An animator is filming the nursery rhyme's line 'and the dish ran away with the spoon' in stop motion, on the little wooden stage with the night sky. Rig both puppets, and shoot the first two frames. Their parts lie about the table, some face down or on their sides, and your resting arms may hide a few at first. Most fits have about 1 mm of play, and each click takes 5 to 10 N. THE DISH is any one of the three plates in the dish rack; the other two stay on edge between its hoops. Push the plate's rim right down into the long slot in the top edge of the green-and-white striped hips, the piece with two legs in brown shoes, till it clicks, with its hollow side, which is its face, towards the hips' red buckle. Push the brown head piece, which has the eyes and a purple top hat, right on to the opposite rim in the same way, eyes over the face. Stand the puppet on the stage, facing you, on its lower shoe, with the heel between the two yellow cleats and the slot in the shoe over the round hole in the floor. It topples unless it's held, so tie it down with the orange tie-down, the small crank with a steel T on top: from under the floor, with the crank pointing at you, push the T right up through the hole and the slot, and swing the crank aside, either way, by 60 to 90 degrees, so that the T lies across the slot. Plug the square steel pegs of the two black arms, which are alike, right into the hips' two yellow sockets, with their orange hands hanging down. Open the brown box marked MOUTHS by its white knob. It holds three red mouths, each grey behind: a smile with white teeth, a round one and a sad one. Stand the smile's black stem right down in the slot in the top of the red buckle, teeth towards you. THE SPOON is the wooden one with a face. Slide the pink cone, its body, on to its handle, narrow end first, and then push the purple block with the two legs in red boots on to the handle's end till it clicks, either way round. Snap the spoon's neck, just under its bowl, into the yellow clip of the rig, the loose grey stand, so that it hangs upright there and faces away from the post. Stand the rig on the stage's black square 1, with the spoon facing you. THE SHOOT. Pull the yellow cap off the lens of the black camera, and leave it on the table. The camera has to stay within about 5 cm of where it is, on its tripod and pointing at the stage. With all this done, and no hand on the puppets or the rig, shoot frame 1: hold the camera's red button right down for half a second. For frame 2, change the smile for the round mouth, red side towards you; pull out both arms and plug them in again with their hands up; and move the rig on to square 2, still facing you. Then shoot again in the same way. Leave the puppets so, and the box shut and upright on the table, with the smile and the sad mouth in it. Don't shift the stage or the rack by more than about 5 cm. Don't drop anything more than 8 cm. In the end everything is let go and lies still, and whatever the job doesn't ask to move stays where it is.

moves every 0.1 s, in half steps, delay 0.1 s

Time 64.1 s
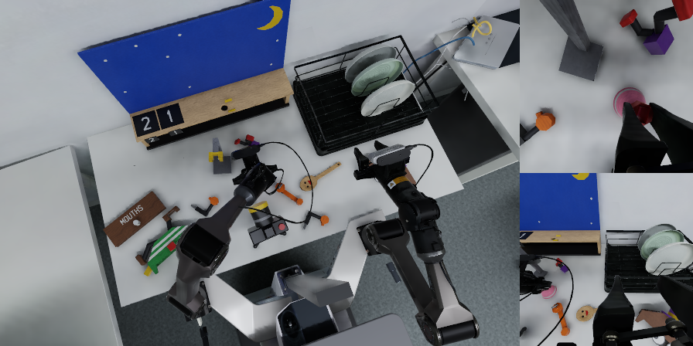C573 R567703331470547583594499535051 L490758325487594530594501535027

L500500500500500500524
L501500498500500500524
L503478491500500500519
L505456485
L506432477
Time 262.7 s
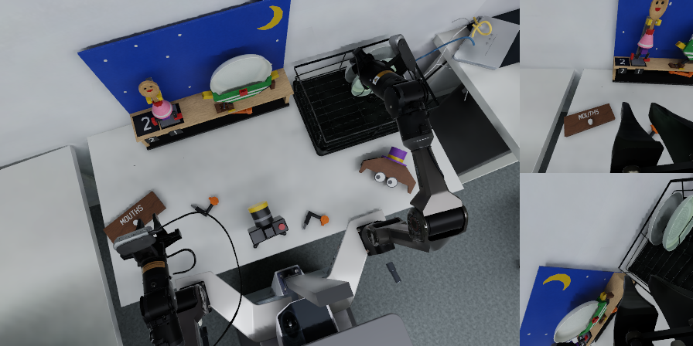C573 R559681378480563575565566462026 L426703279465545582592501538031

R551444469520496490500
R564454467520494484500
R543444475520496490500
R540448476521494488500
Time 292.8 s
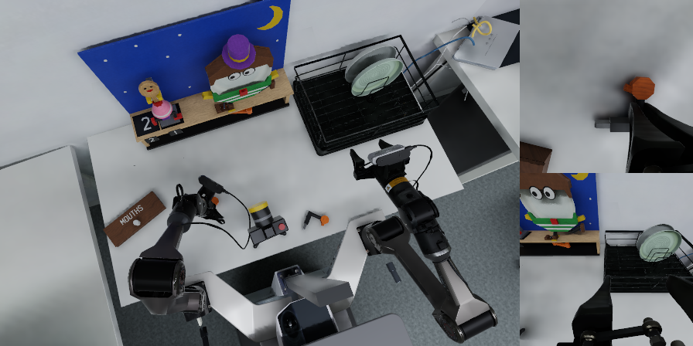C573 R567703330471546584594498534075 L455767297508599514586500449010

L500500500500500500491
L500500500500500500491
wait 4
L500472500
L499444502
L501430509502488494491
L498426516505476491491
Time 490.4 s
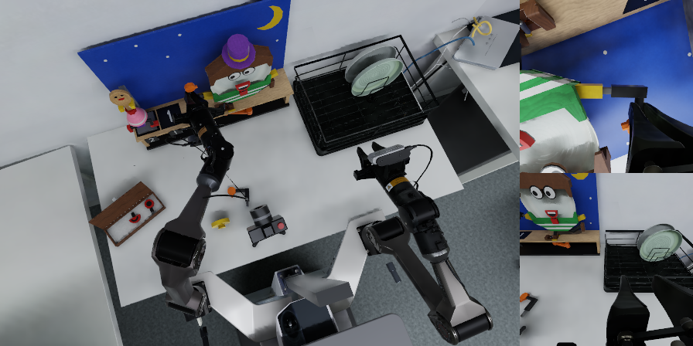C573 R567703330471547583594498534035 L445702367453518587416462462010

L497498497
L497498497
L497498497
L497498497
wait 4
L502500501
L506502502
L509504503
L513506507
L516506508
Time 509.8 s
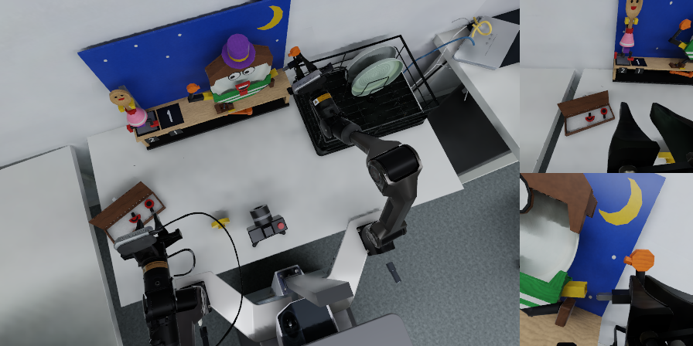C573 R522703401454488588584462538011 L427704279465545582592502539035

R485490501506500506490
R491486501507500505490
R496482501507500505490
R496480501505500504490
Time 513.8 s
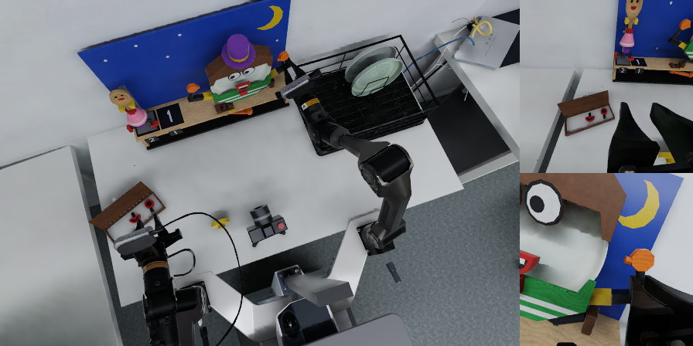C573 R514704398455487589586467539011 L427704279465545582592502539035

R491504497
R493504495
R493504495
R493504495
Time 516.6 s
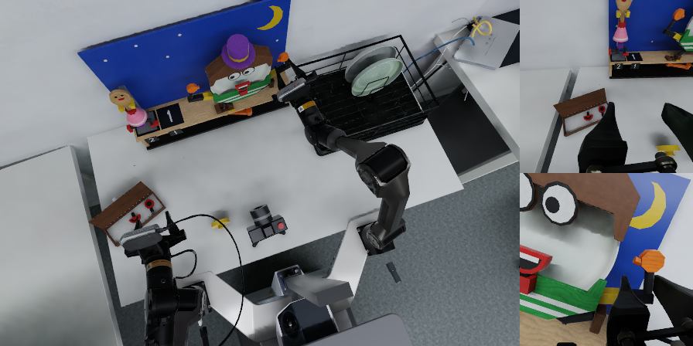C573 R513706394454488588585467540035 L430706281468549582595509531067

R551484452495502502500 L509484546492504540500
R557458465492504506500 L518488551489508545500
R562444473489504507500 L525488551487512544500
R573438473483506507500 L526490552485514543500
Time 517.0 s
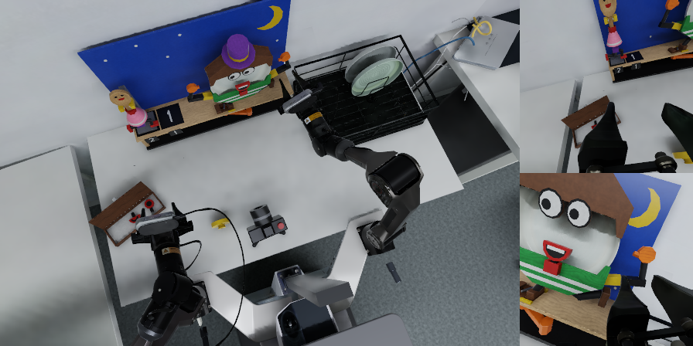C573 R516704385451494587584469545035 L433705288462546580591532525067

R585440470478506507500 L526490552485514543500
R590446461475508506500 L526492547484514541500
R592454456475508504500 L523492542486514540500
R588462455478508503500 L519492536488510534500
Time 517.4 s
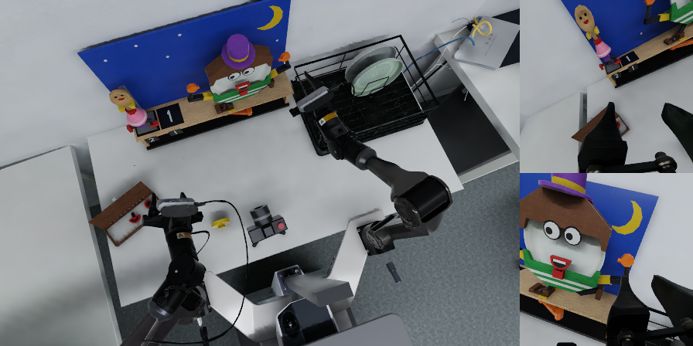C573 R524697378451503587584476548035 L437705295461545580585550514067

R587472450478510503500 L518492534489510532500
R585480445478510503500 L518492534489510532500
R586484441478512503500 L517494536489510532500
R585490439478512503500 L517494536487510531500
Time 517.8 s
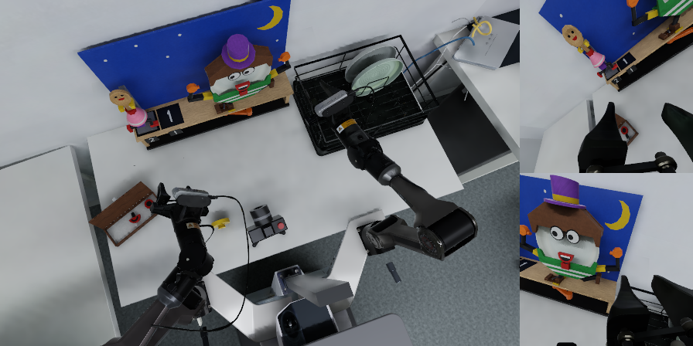C573 R535693367452517586585483550035 L441704301459543580575566503067

R583496438478514503500 L517494536487510531500
R582502435478514503500 L519494536487510531500
R580506435480516503500 L519492536489510532500
R578510434482516504500 L519494536488510534500
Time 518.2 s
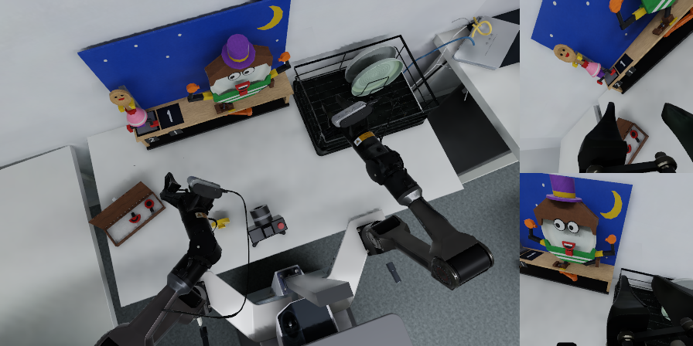C573 R545694356455528585586488549035 L445705307457543580563577493067

R574512435482518504500 L518494534488510534500
R572518434482518502500 L518494534489510532500
R571522436482518502500 L518492534489510532500
R569524435485518501500 L519492536489510532500
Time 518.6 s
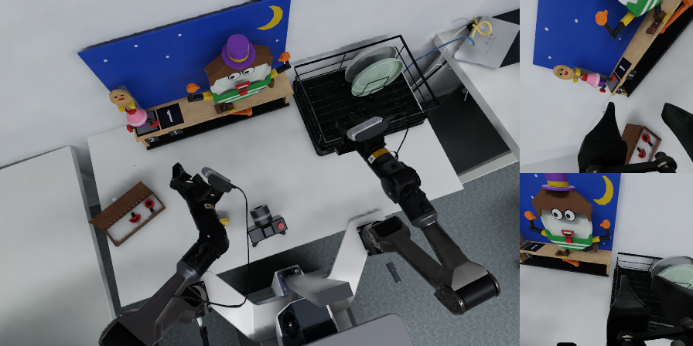C573 R555697344461538584589493545035 L448705312456541580549586483067

R551516456490514503500 L512494525492506523500
R547518455490514505500 L510494525492506523500
R551522450489516502500 L512494527491506525500
R555532439484518503500 L516494533489508530500
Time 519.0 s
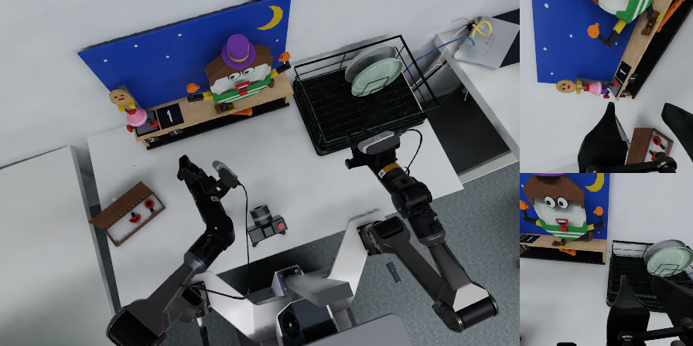C573 R561700337465543583591495541035 L451705316455540580539589477067

R543522456490514505500 L511494523494506523500
R529510478497512503500 L515494529490508528500
R517500495501508503500 L520492539487510536500
R511494500503506503500 L526492547485514543500
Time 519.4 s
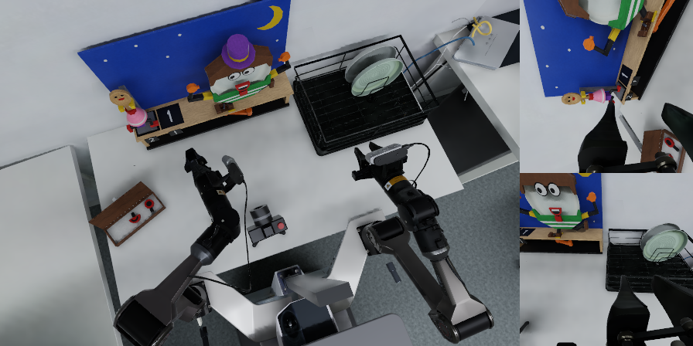C573 R566704330469548582593498537035 L454704322454538580522592469067

R509494499503506503500 L529492550483516547500
R509494499503504503500 L529492550483516547500
R506494500 L529492550482516547500
R504496499 L529492550482516547500
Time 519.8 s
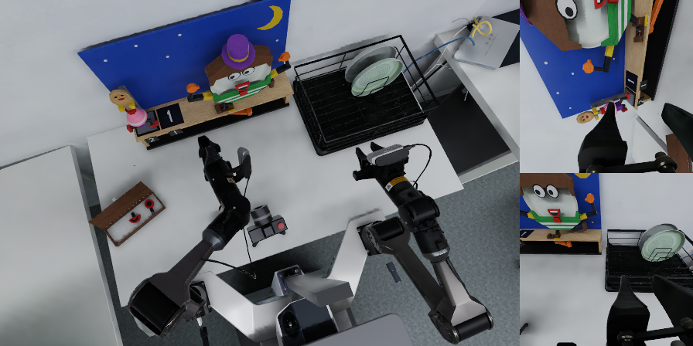C573 R567703330470547583593498535035 L459704329454535582499591460067

L529492550482514547500
L528494552483516547500
L528494552483516547500
L528494552483516547500
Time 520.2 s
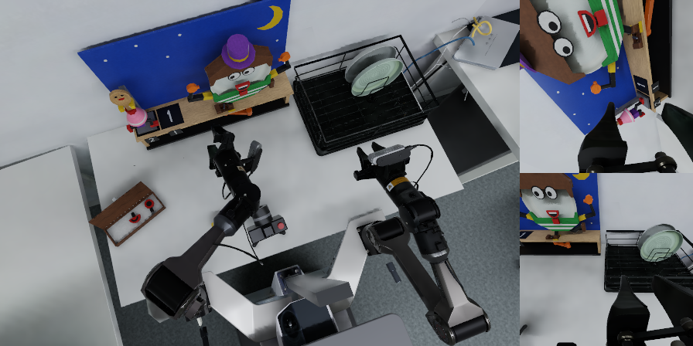C573 R567703330470547583594498535035 L464704337454533583473583452067

L528492552482516547500
L528492552482516547500
L528494552482516547500
L530496553482516547500
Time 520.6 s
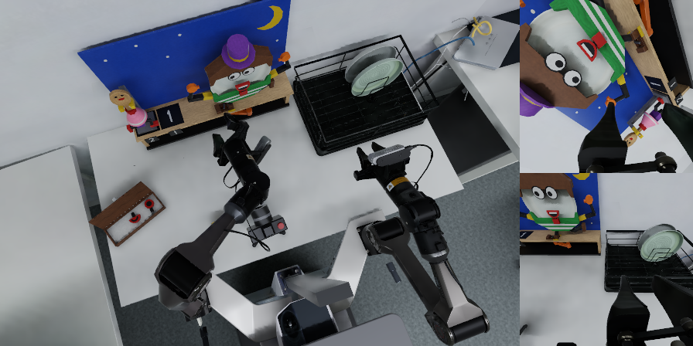C573 R567703330470547583594498535035 L470704345455530584449568448067

L530496553482516547500
L530494553482518547500
L530494555482518547500
L530494555482518547500
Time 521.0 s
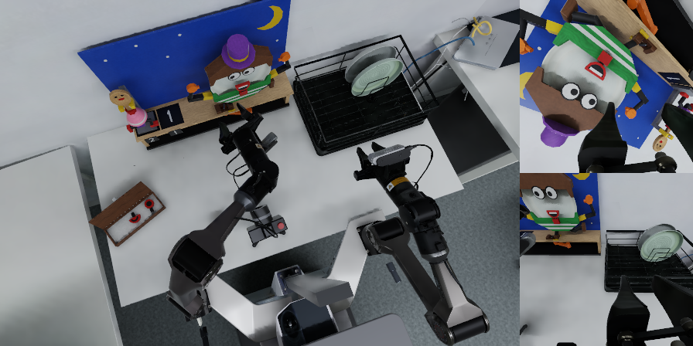C573 R567703330470547583594498535035 L476703354457528586427545449067

L528496554482518547500
L517498538487512531500
L513500534488510530500
L512500532489508526500
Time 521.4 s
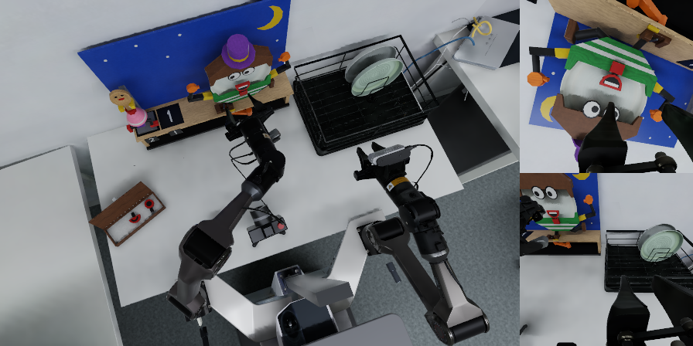C573 R567703330470547583594498535035 L481703361459526587415525453067

L514500532489508526500
L508502524492506518500
L505504521490504516500
L504504518491504514500
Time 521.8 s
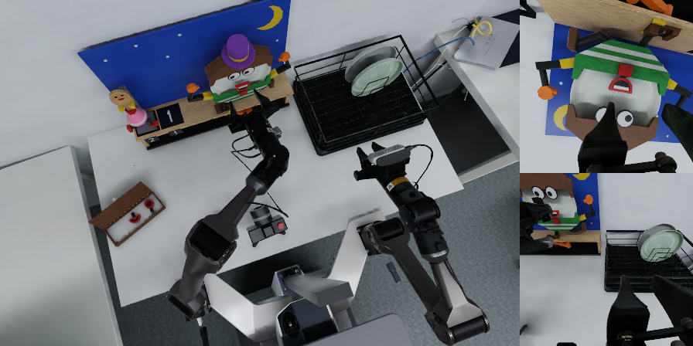C573 R567703330470547583594498535035 L483702365460525588411513456067

L503502520493504514500
L503502520493504514500
L503502520493504514500
L504502518493506514500
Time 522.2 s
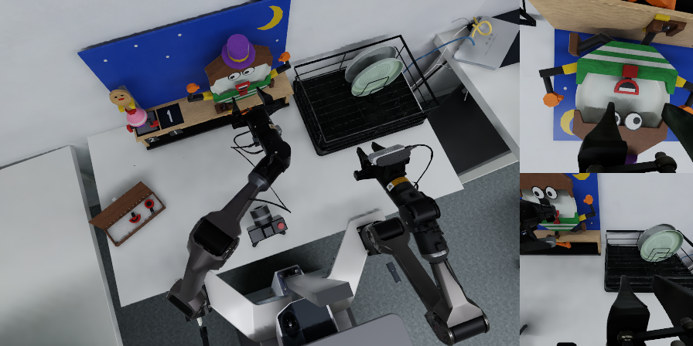C573 R567703330470547583594498535035 L485702367460525588409505458067

L502502513494504511500
L499504510496502505500
L495504507
L496502505
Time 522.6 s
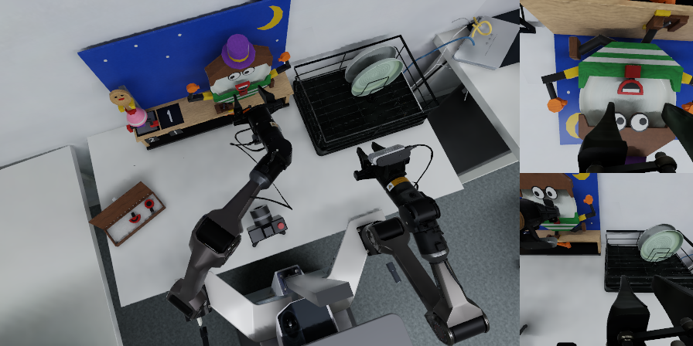C573 R567703330470547583594498535035 L486703369461525588409499460067

L496502505
L494502504
L494502504
L497502503
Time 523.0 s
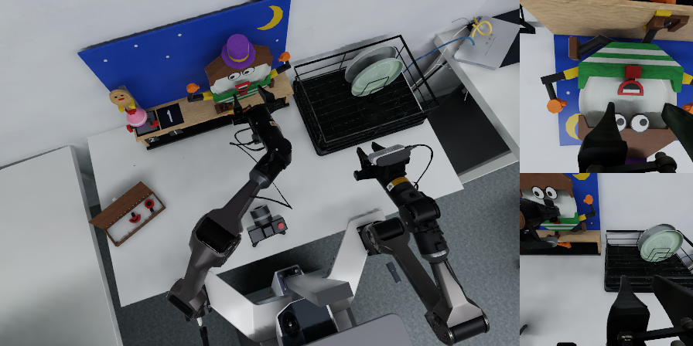C573 R567703330470547583594498535035 L485703369460526588409499459067

hold
hold
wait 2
L497506514
L494512523499502502500
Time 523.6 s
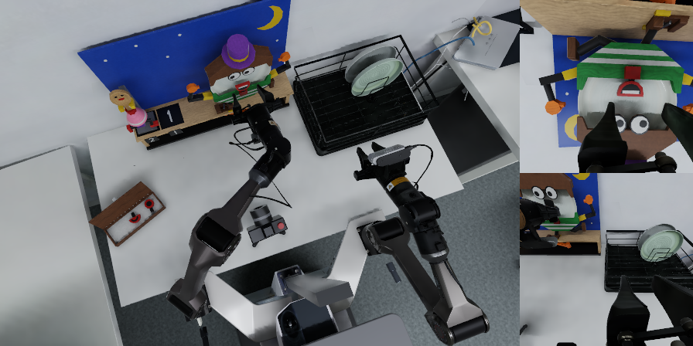C573 R567703330470547583594498535035 L485703370460526588409499459067

L493518527
L491516526
L490510522
L491504520
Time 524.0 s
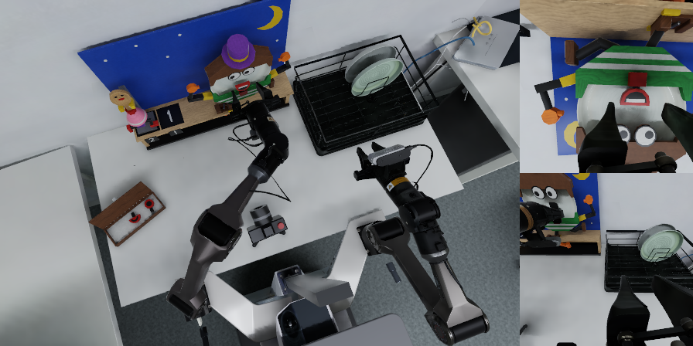C573 R567703330470547583594498535035 L484706374461526588408498460067

L493502514
L493502514
L493502514
L493504514
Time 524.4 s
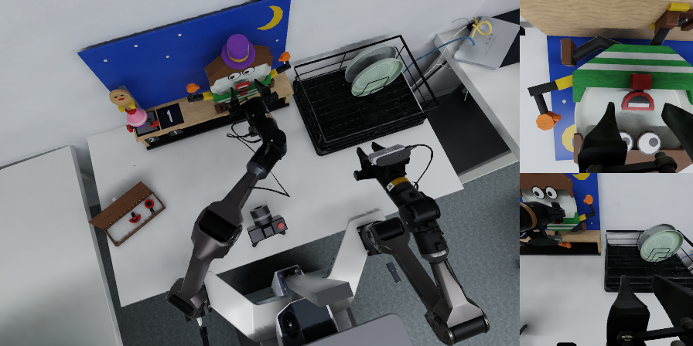C573 R567703330470547583594498535035 L483706376461526588408498460067

L494502511
L498502506
hold
hold
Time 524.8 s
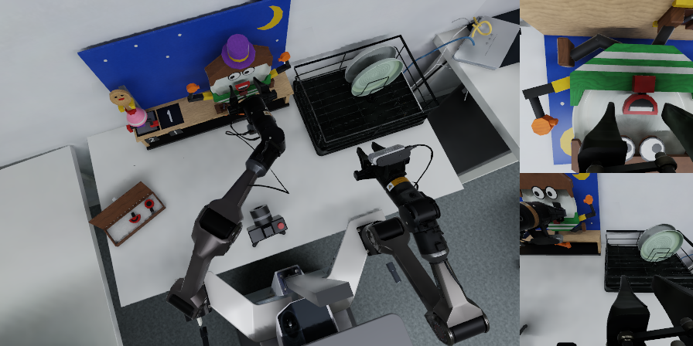C573 R567703330470547583594498535035 L482707378461526588408498460067

hold
L500500500499500502460
L500500500499500502460
L500500500499500502460
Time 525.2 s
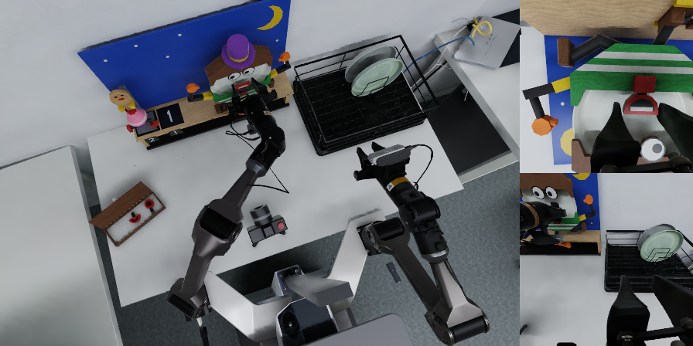C573 R567703330470547583594498535035 L482707378461526588408498460049

L498500499500500500460
L498500499500500500460
L500500500500500500460
hold
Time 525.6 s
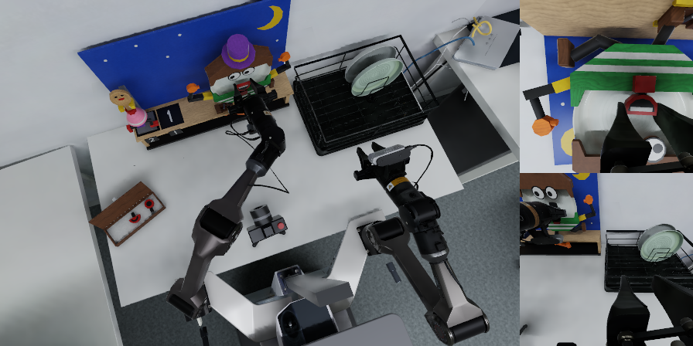C573 R567703330470547583594498535035 L482707378461526588408497460043

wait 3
L500488500
L500478500
L500468500
L501464498
L501472498
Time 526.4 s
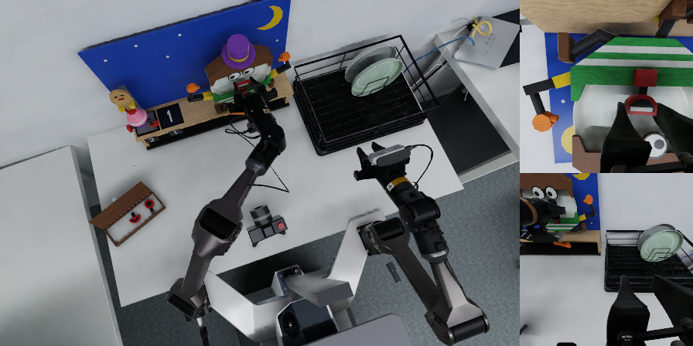C573 R567703330470547583594498535035 L482704379462527588408497461043

L499482497
L497492497
L497494497
L497494497
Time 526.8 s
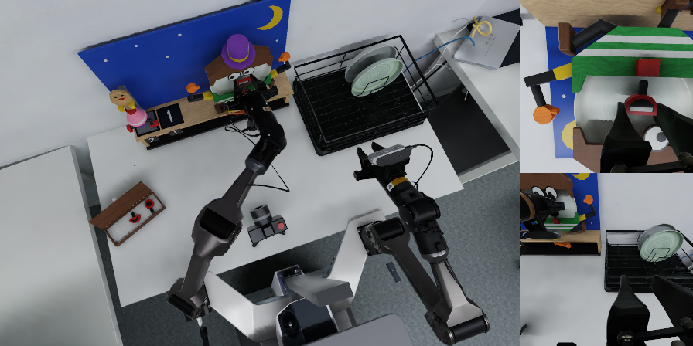C573 R567703330470547583594498535035 L482702379462526589408497462043

L496494499
L496496499
L496496499
hold
hold
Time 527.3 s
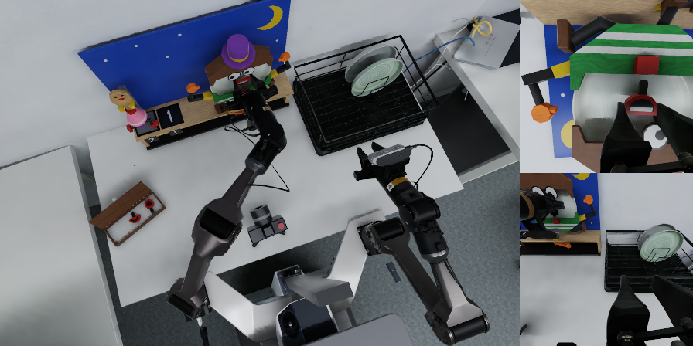C573 R567703330470547583594498535035 L482701379461526589408497461043

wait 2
L507498481
L514494465501498498490
L507482445507494487490
L500464434512490479490
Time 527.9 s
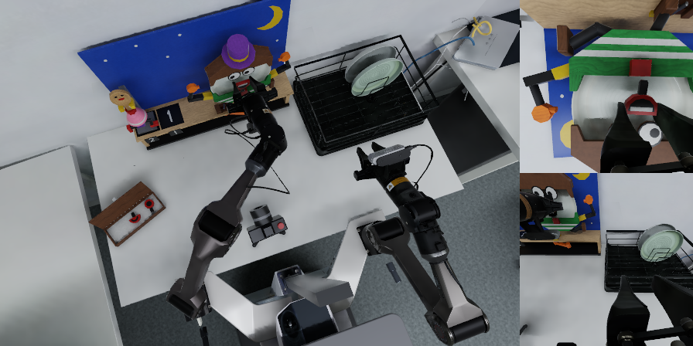C573 R567703330470547583594498535035 L483701374460528588409498459043

L473458433515484469490
L452458437515480463490
L435472443513476462490
L425486448509474461490
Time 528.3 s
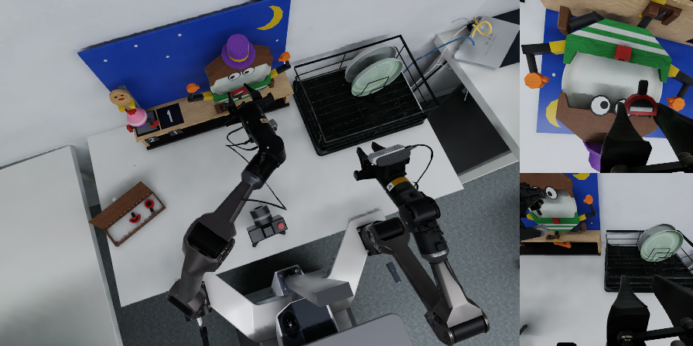C573 R567703330470547583594498535035 L477694364457528586414518451043

L442498465506480470490
L437506467504478472490
L432512465504476472490
L443512469502480475490
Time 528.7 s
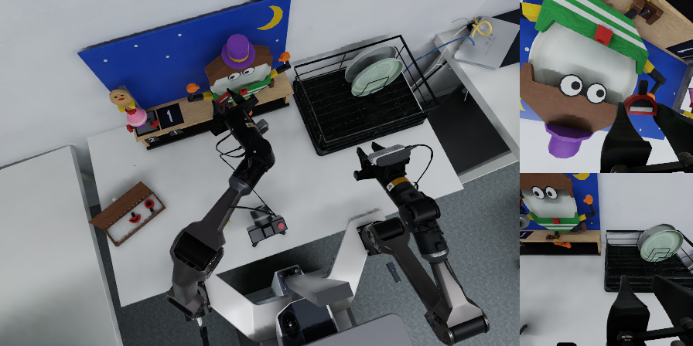C573 R567703330470547583594498535035 L468693359452532582424531443043

L435514467503478473490
L430518463504476472490
L440518466502478475490
L436520465503476473490
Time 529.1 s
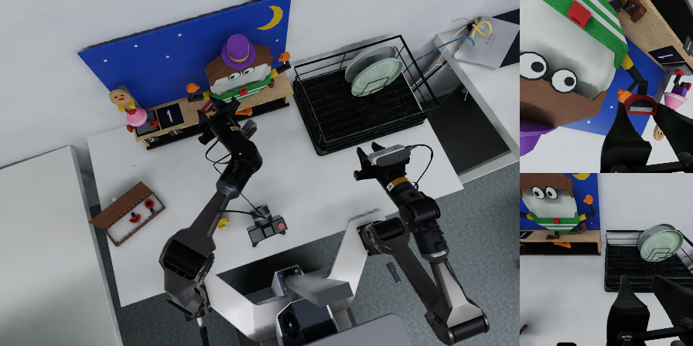C573 R567703330470547583594498535035 L456695353447539575439543434043

L433524462503474473490
L442522465502478475490
L437526461502476475490
L436528459503474473490
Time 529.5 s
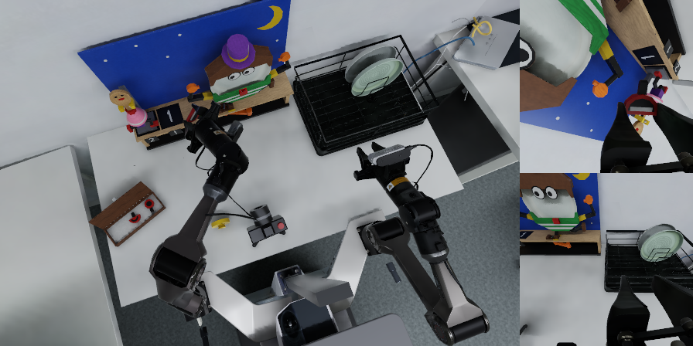C573 R567703330470547583594498535035 L448697348443544569452550428043

L445526464502476475490
L444528459503474473490
L442532454503472473490
L451530459503476478490
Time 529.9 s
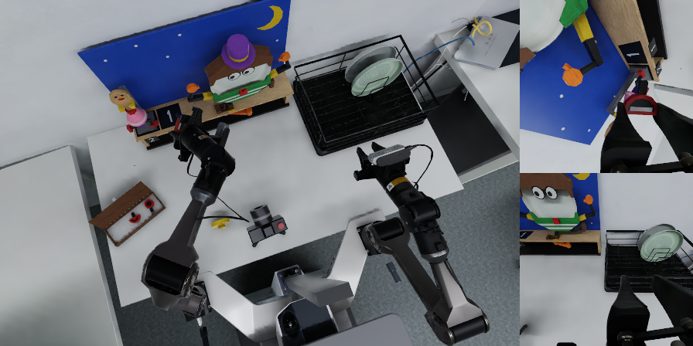C573 R567703330470547583594498535035 L437701341440552561471557423043

L448532456504474476490
L445534451503472473490
L454528461503476478490
L456532457504474476490
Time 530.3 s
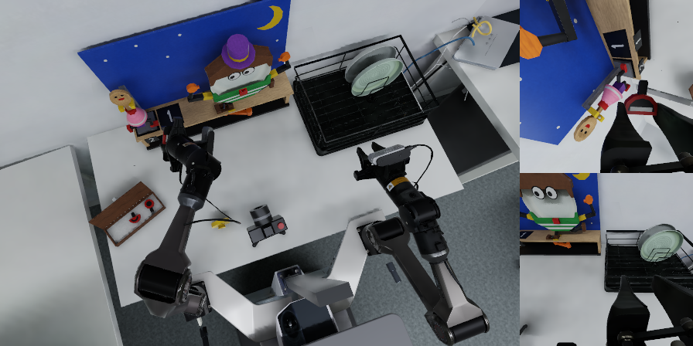C573 R567703330470547583594498535035 L428706333438559552491560420043

L453536452505470474490
L463532460503476478490
L465532460505474479490
L469530462505476480490
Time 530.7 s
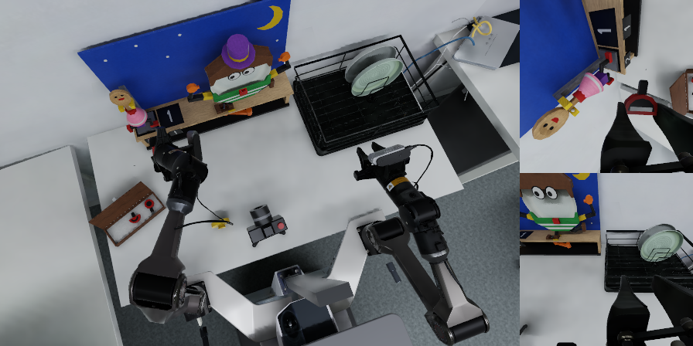C573 R567703330470547583594498535035 L421710327438565544508561421043

L471530462505476480490
L480522472503484484490
L485520478505486487490
L486518480504486489490
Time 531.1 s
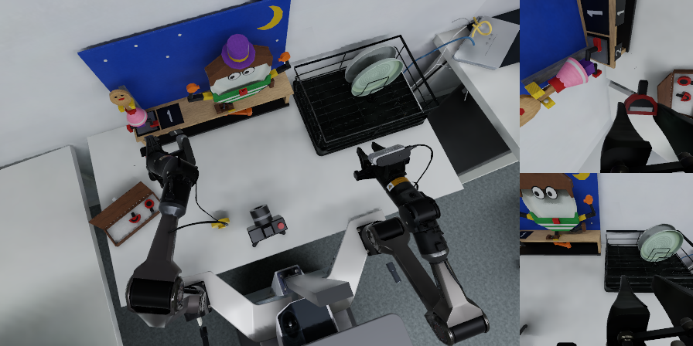C573 R567703330470547583594498535035 L417713321439570537522561423043

L488518481506486489490
L491516484506488489490
L492514487505490491490
L491514488503492491490
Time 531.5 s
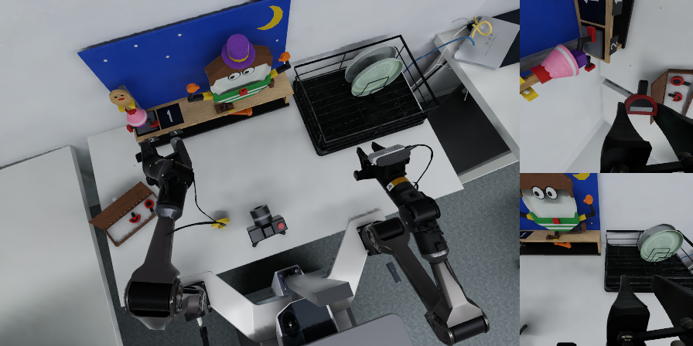C573 R567703330470547583594498535035 L415715318439571534529560426043

L493514489503492491490
L493514489505492491490
L496512492505496493490
L499508497504498495490
